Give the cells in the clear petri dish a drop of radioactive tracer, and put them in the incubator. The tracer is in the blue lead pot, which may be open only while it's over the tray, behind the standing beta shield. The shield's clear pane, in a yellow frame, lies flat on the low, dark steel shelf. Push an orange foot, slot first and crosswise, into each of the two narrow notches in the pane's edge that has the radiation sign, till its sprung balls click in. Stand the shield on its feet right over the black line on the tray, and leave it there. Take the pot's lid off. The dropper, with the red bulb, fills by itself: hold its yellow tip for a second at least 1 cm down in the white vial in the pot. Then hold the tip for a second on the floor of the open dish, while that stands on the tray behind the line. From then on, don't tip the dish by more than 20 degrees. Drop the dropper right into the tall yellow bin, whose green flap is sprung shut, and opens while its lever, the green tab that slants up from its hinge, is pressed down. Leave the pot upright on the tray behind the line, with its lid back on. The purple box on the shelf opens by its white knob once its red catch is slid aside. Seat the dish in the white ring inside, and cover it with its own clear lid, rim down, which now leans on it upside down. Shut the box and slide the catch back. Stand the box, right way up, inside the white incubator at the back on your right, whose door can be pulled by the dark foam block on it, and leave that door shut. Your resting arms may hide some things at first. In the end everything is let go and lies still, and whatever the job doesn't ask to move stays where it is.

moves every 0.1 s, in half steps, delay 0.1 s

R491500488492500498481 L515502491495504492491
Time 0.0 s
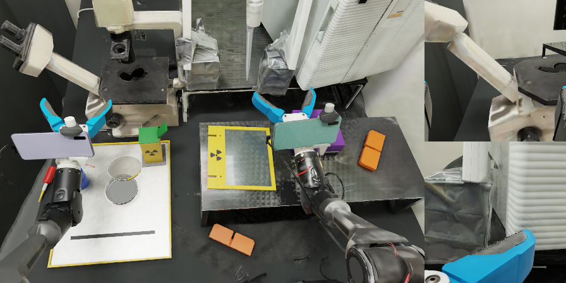C559 R557654389486499599599506514147 L418662381486500599599509514148

R483498478485498493481 L528502482491508488491
R476502478475498491464 L549502469485512479483
R471502487471498489473 L570496463482516472487
R468504499467496489460 L587494462479520469478
R467508503464496490470 L592494461476520466484
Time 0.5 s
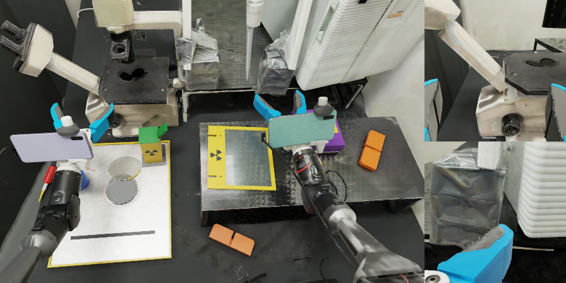C559 R553657386485515598599503515098 L425664376492511599600498508123

R477504502474498493484 L569490472484516476492
R478502498476496493470 L569486472484514476484
R476502497475496491472 L574482468483514473484
R479496496480496495485 L566482473486512477492
R476498493478494494470 L568480469484510476483
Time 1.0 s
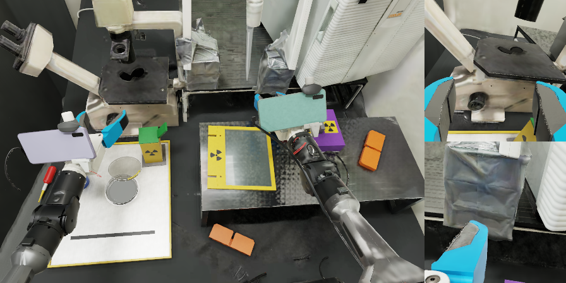C559 R548661386484536592599500517049 L439664370505526596598479500096

R476504490474494493471 L574482463482510475484
R480504490476494493485 L566484465483510478492
R480508487474494493478 L570484463482508475483
R479510485471492494480 L573486461479508473483
R480510483473492495493 L569488460481506474492
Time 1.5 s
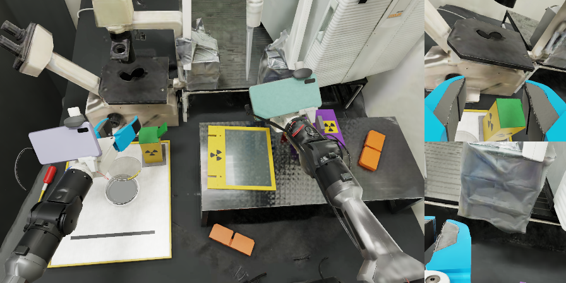C559 R544662384483552583598499521004 L452664363515537592594465498067

R479510477474492493500 L571488457481506474483
R480510476473492495500 L572490455480504476483
R481508477474494496500 L571490457480504479492
R486508477477494495500 L570486454480504479482
R487506476482494496500 L572484452480504476482
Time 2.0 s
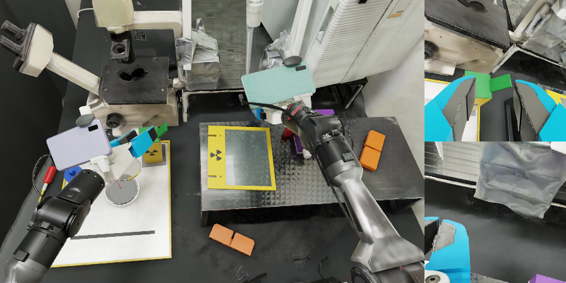C559 R540664380481568571597500526000 L466664355525548584587450503043

R489506477483494497500 L572484452480504476492
R490502482488496497500 L575480450480502476482
R491500488491496499500 L577478447478500475482
R492498490494498499500 L578478445476500474491
R494498494 L550484465484500483500
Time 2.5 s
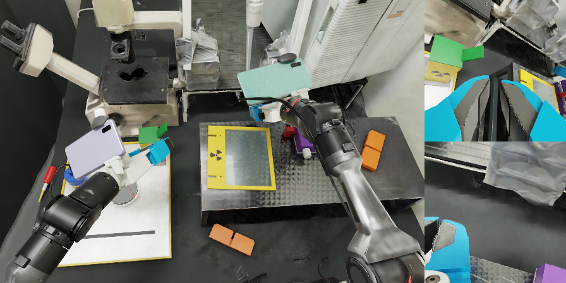C559 R539665377481574564596500528000 L480662346534554577579439508013

R494496494496498500500 L548486464483500485488
R496496495 L557484457480500483488
R497496493 L570478447478500479500
R498496496 L552482461483500485500
R497496498 L550484460483500485500
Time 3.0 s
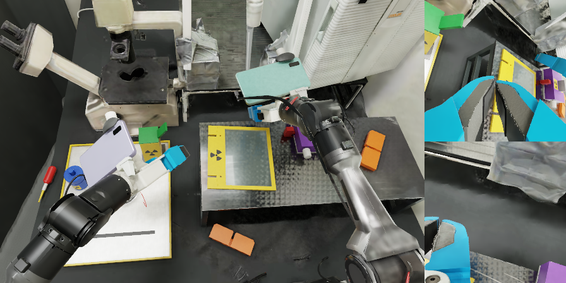C559 R538665376481576562596500529000 L493658337542559569570431517000

R497496498 L555486456481498486500
R498496496 L569484446477498481500
R498496496 L550486460483498485500
R499496497 L550494460482498487500
R497496498 L558502458478498486500
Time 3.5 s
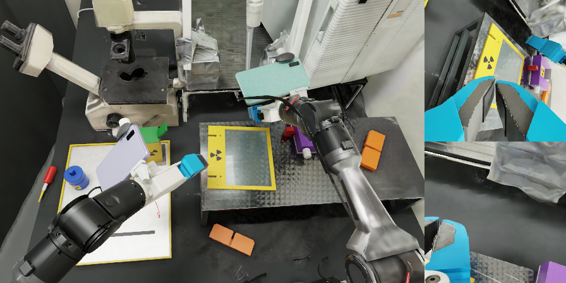C559 R538665376481576562596500529000 L504655329548562562563427525000

R497496498 L571504450474498484500
R497496498 L551504463481498488500
R499496497 L550514468481498488500
R499496497 L548522471483498490500
R498496499 L554524470483498490500
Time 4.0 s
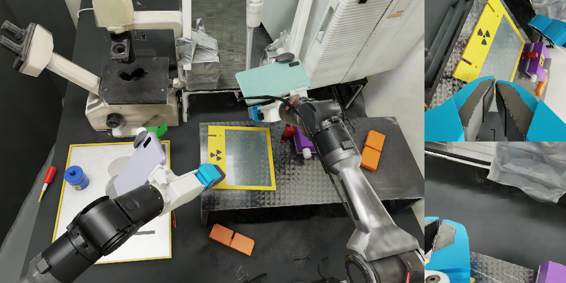C559 R538665375481576562596500529000 L514657322551566555558426535000

R497496498 L542518477486498492500
R497496498 L537516483488498493500
R497496498 L533514485490498494500
R498496499 L530512486493498493500
R498496499 L529508487494500494500
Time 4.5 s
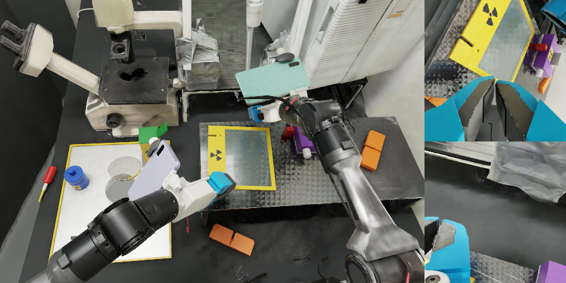C559 R538665375481576562596500529000 L520662318552569550555428542000

R498496499 L522508490494500494500
R498496499 L521510492496500495500
R498496499 L521510489496500495500
R497496498 L522512488493500496500
R497496498 L521512489493500496500
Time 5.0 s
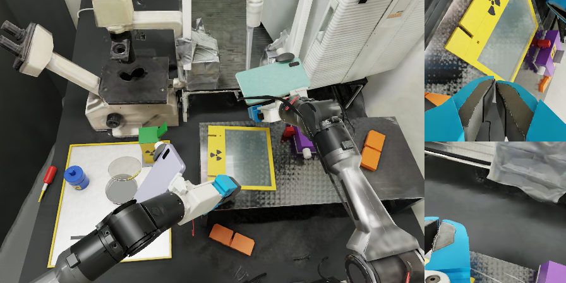C559 R538665375481576562596500529000 L523664317554569548554428544000

R498496499 L517506492
R498494499 L514502492
R498494499 L511500493
R498494499 L511498493
R498494499 L511500493
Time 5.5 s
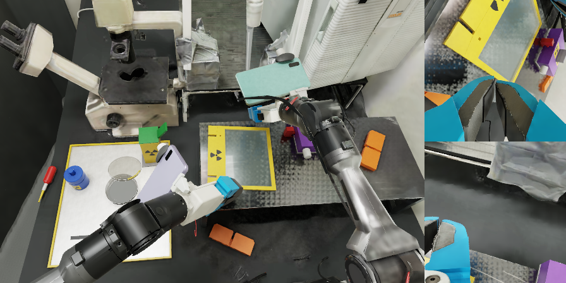C559 R538666375481577562596500529000 L524665317554570547553428545000

R497494501 L511500493
R497494501 L511500493
R498494499 L511498493
R500496500 L509498494
L508498495
R498496499 L508498495
R498496499 L507498497
R498496499 L507498497
L508498495
R498496499 L507498497
R498496499 L507498497
R498496499 L507498497
R497496501 L505498496
R497496501 L505498496
R498510499 L508514498
R500526500 L510528499
R499536497 L509538501
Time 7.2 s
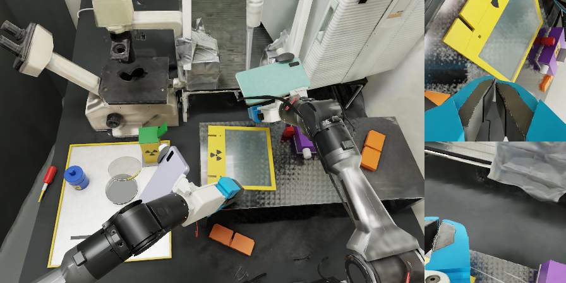C559 R538666375481577561596500529000 L525667317554570547553428545000

R499538494 L509538505
R498528492 L505528510
R498516492 L502520515
R506508483502502501500 L491508525501496498500
R517510473 L477508533
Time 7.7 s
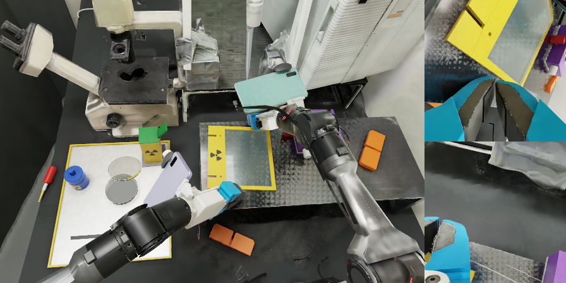C559 R539672374481576562596500529000 L527672317555569547552428545000

R525510471500506500500 L465510530499494502500
R530510474500506500500 L458510526501492503500
R538514472497508501500 L447512529500488504500
R544518466496508500500 L436514536500486504500
R543520461494506499500 L427512542500484504500
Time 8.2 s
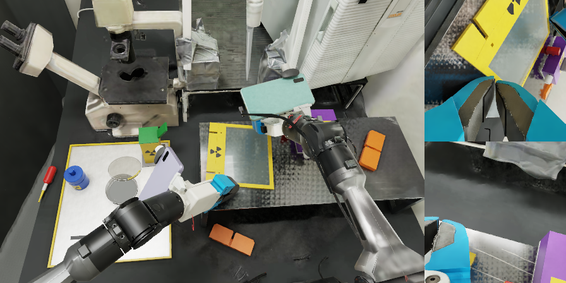C559 R542670370482574564596501527000 L522672322555568549549427548000

R540520454494506499500 L427514542499482506500
R534520448494504499500 L430516541499482506500
R530520443494502499500 L431518540497482505500
R523520439494500499500 L428520540496480507500
R517520438494500499500 L429520536496478507500
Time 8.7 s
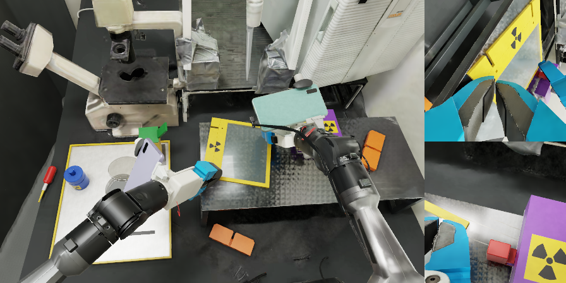C559 R548670363483574565597501525000 L512671331549567555543426552000

R509520435494498499500 L432520534496476507500
R504520439494498499500 L436520531496478507500
R503520453494498499500 L447520521496482507500
R499520460494496499500 L453520518496484507500
R498518461494496499500 L460520515494486506500
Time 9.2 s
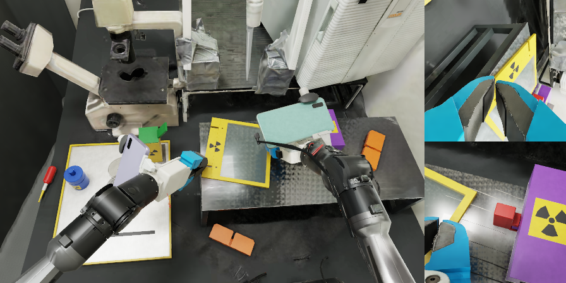C559 R549670354483575564597500525000 L503671338542567561536426556000

R495518462494496499500 L463518517495488504500
R495518466496496500500 L472512515496490502500
R496518469 L479506515499490502500
R494518471 L481504516499490502500
R494518471494496499500 L482502517499492502500
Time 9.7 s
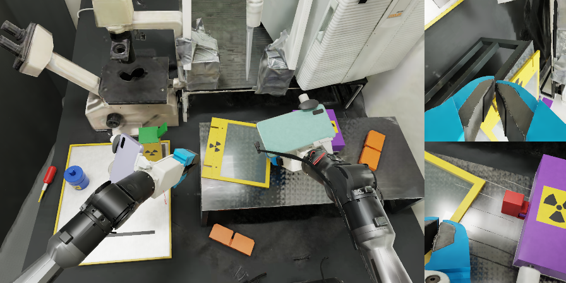C559 R548670349481575564596500528000 L498673341536569563533428560000

R496518472494498499500 L483500516499492502500
R499518478 L487498510500494500500
R502518482 L489496507
R506518487 L491496506
R507518488 L491496506
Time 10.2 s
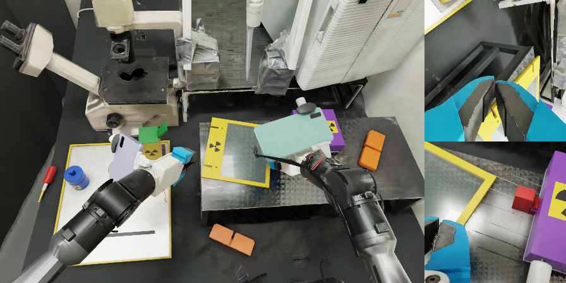C559 R546671347480575563595501530000 L497674342534569563532428562000

R507518488 L492496505
R507518488 L492496505
R507518488 L492496505
R506518487 L492496505
R505518489 L492496505
R505516491 L492496505
R505516491 L492496505
R505516491 L492496505
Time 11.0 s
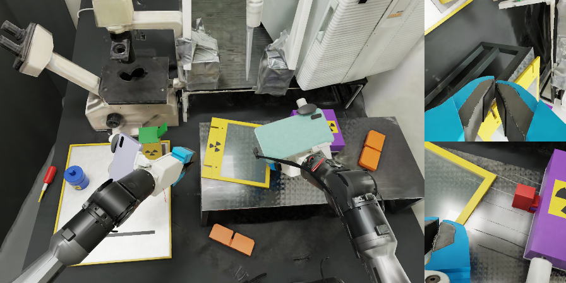C559 R546671346480575563596501529000 L496674343534569563532428562000

R505516491 L493496503
R505516491 L496498502
R504516493 L496498502
R504516493 L496498502
R504514493 L496498502
R504514493 L497498501
R504514493
R504514493
R504514493 L497498501
R502514492
R502514492
R504516493
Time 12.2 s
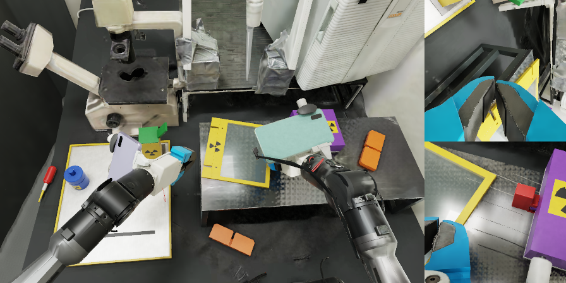C559 R546671346480575563596501529000 L496674343534569564531428562000

R504514493
R504496493 L488498504508500498514
R502476492495498497500 L477498507514500497508
R504476498497490489500 L479498508524504491513
R505474510502484482500 L487494510531508484508
R508474526509476475500 L503492511536510480517
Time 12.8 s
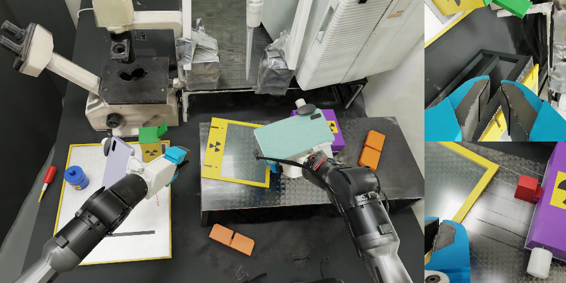C559 R547671343481578559595499532000 L492676344535564568530423557014

R510474534512472470500 L512488512538512476513
R510476537514468466500 L515484507538514476518
R507476537512466465500 L512480503539516475512
R506474539512466465500 L508478495538516476517
R506474539514466466500 L506478490535518477512
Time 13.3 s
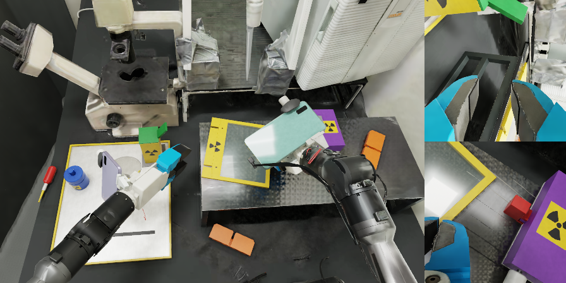C559 R550671346486581557584479550000 L491678347547542577522409536043

R507474537514466466500 L505474484534518479509
R506474539514466466500 L507476481532520478500
R506474539515466464500 L504482479527518479500
R506474539513466463500 L499484478524516480500
R508474540513466463500 L498486480518512485500
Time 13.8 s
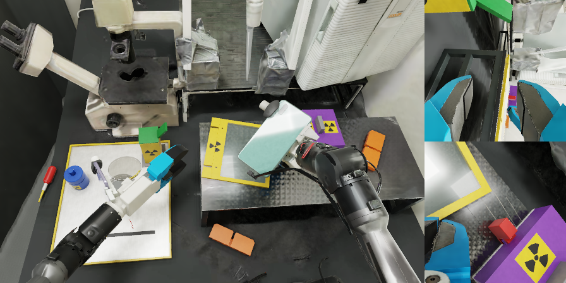C559 R552671349491581557566461565000 L490675345559520578512402516055

R507472542514466466500 L500486481515510491500
R505474541514466466500 L502490485511508493500
R505472541514466466500 L502494485508506495500
R504472543515466464500 L503498488505504496500
R503470544515464464500 L504498490
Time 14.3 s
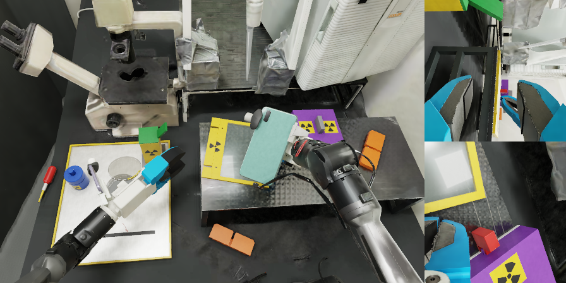C559 R556672353499581558535446576000 L489673343564508576505400506055

R502468543514468469500 L504500493
R500470542515470472500 L501500494
R496478540515476479500 L501502494
R494490536514480485500 L501502494
R491506530510488492500 L504500493
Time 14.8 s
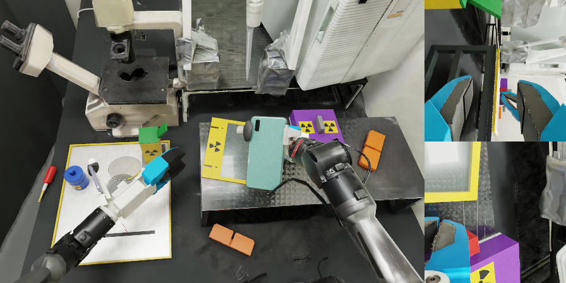C559 R558671356503579561509439579000 L490673343565508576505400506055

R489512526509492496500 L504502493
R490500524510494499500 L501502494
R491498518507496500500 L500502496
R476498516 L500500496
R462500516 L501500494
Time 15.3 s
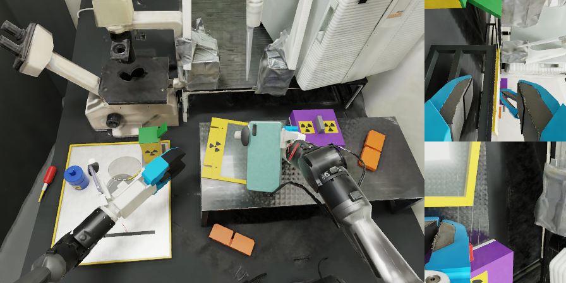C559 R557673359503577564504436576000 L490673343565508576505400506055

R451498519 L501500494
R445498520 L501500494
R444500519 L501502494
R439500519 L501500494
R436500520499498506500
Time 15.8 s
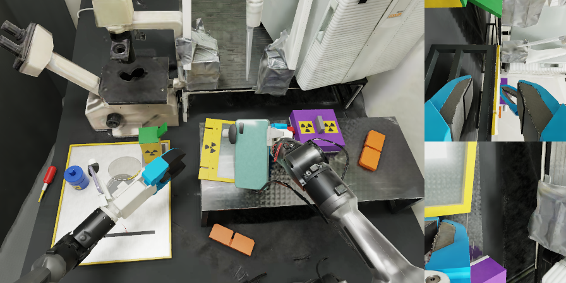C559 R551673361505576565503435576000 L490673343565508575505400506055

R435500518499498506500
R435500518
R433500517
R435500518
R433500517
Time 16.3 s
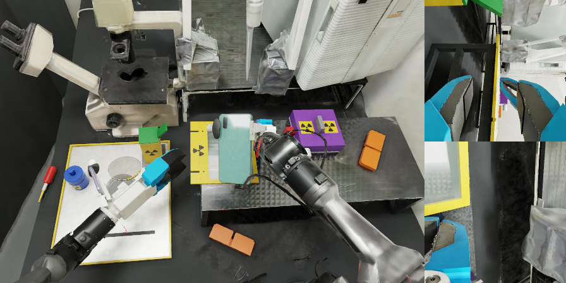C559 R542673364504576564503435576000 L490673342565507575505400506055

R441500515
R448500512
R465490504498500511500
R477478495499502516500
R486462484499506525500
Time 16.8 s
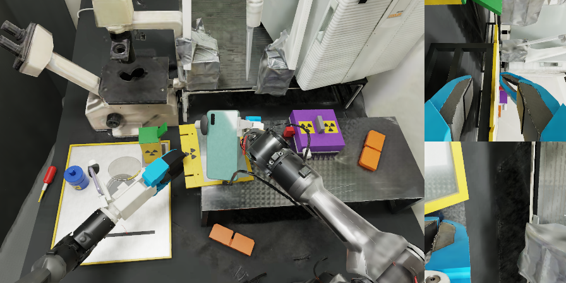C559 R536673365504577564504436577000 L490673342565507575505400505055

R492446479500508531500
R492446486503506525500
R495440492505504522500
R497442498506504520500
R498442499506504520500
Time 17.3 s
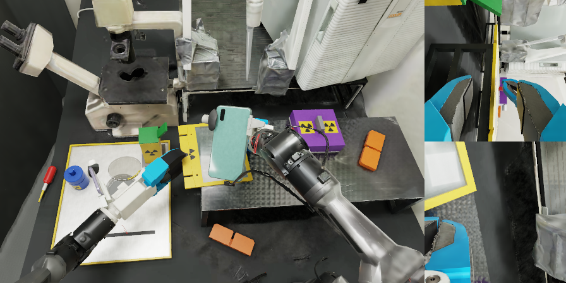C559 R536670360498579561516440578000 L490673342565507575504400505055

R494446501507504519500
R493450503509502515500
R495452504508502514500
R495452504508502514500
R495454504506502513500
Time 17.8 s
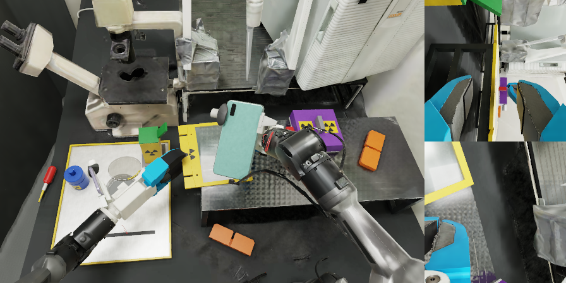C559 R537665357493579561525442578000 L490673342565507575504400505055

R494452506509502512500
R493452507509502512500
R494456510510500511500
R493462512509500508500
R492464514509498505500
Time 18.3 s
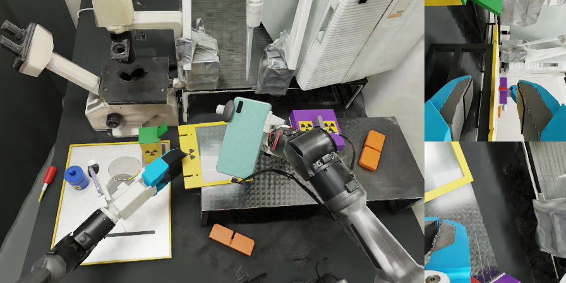C559 R538663355491579560530444578000 L490673342565507575504400505055

R491466515509498505500
R491466515509498505500
R491466515509498505500
R491466515509498505500
R491468515509498505500
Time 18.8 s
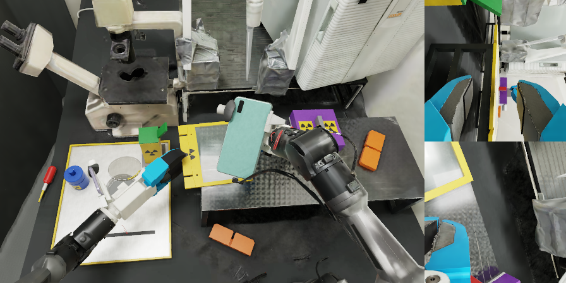C559 R538662355491579560530445578000 L490673342565507575504400505055

R491468515510498506500
R491468515510498506500
R490468517509498505500
R488470516509498505500
R490470517509498505500
R490470517509498505500
R490470517509498505500
R490470517510498504500
R490470517510498504500
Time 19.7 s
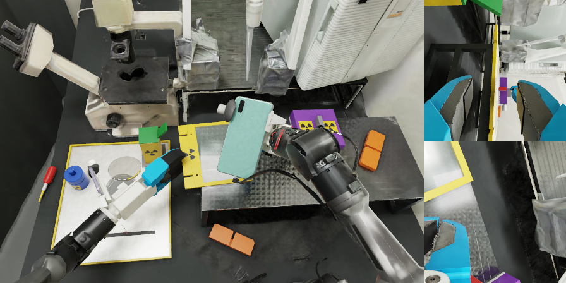C559 R538662355490579560530445578000 L490673342565507575504400505055

R491474515509500505500
R491474515509500505500
R491474515509500505500
R491474515510498504500
R491474515510498504500
R493476512508498502500
R494480510505500503500
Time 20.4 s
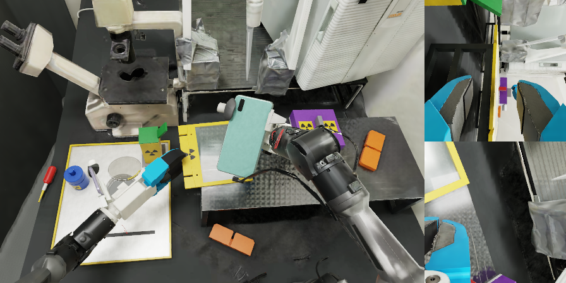C559 R538661356490578561530444577000 L490673342565507575504400505055

R495480509505500503500
R495482509
R496484507
R496484507
R496486507
R496486507
R496486507
R496486507
R496486507
R496486507
R496486507
R496486507
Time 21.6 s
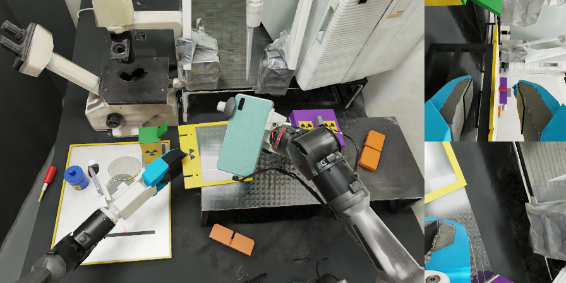C559 R537660356489578562530443577000 L490673342565507575504400505055

R497490505
R498494503
R499496502
R499496502
R514494499503506507514 L497500512500508500500
R530490497504514509508 L496500526500514500500
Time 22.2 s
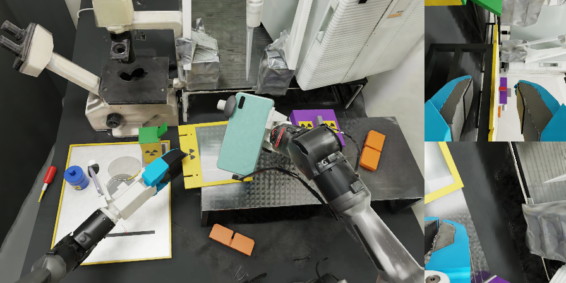C559 R537659357489577563531443576002 L490673342565507575505400505055

R551488494504524517508 L501496536500520500500
R563490489504530521500 L510490537502524501500
R574492487506534525512 L522492532500518500500
R575490485507536528510 L531494526501512498500
R576490483507538528514 L532498520501506498500
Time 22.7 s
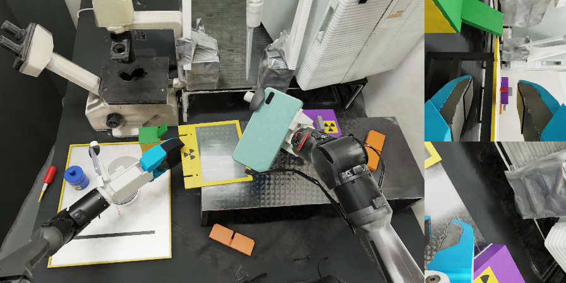C559 R550655356492573568550444566018 L489673350572508568506400505055

R573490484507540528510 L533498518
R573492484508540529514 L521494515
R572494483508540529510 L512494512
R572498483509540527514 L506498506501500503460
R569500484509538527510 L504500505501500503460
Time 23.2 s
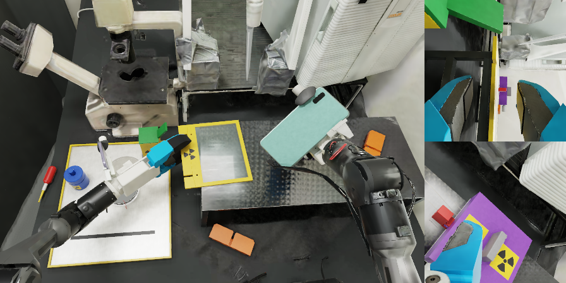C559 R566652352500568573576452544040 L493673353574506567504400505048

R570502485509540527513 L505500503499500502460
R569502484509540527509 L505498503502500501479
R569506484512540526513 L505498503
R569510484512540526510 L505498503
R569514484510540525513 L506498501
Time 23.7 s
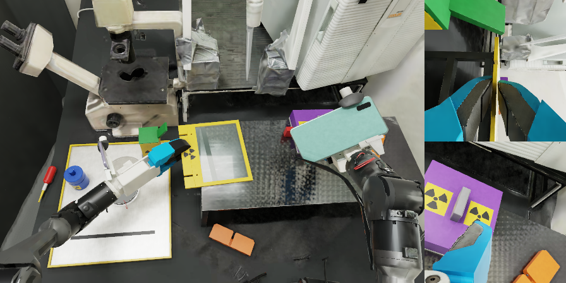C559 R582652348511564576592464517061 L493674353574507567504400505005

R572514483510542525509 L504496500
R573516481510542525507 L504496500
R574520480513542524500 L503496502
R572524478513542524500 L504490500
R569524479513540524500 L504484500
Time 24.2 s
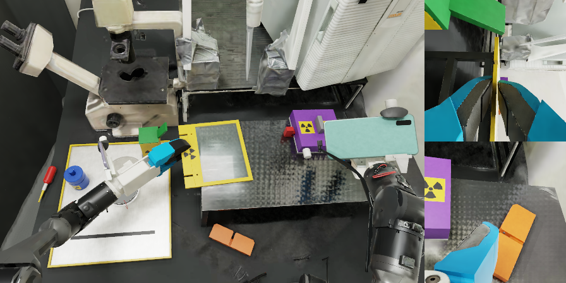C559 R597655344524562575597479486074 L494674353574507567504400505005

R546518486510528518500 L504484500
R541516490509524515500 L504480500
R539514491509524515500 L504478500
R537514490509522515500 L503476502
R533514492508520514500 L503478502
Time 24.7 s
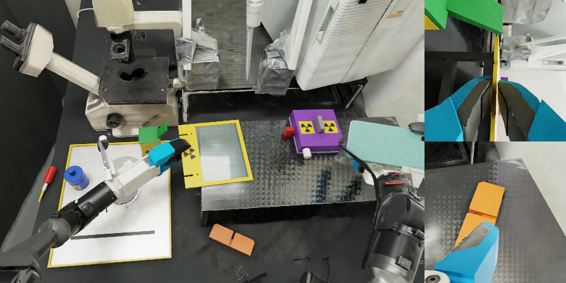C559 R608658341533561573594490466074 L494673353574508567505400506005

R529516494507518511500 L504480500
R520514498505512508500 L504480500
R515516498505510508500 L504480500
R514516497501508506500 L504480500
R513516498501508506500 L504480500
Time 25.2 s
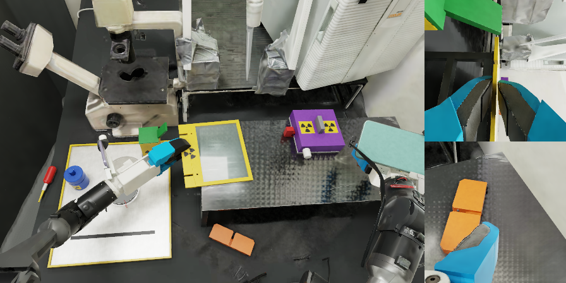C559 R613659340536559572590496457074 L494673353574508567506400506005

R512514500503506507500 L504480500
R513514498500506507500 L504482500
R514516497500506507500 L503484499
R507516500501504506500 L503486499
R503514502 L503486499
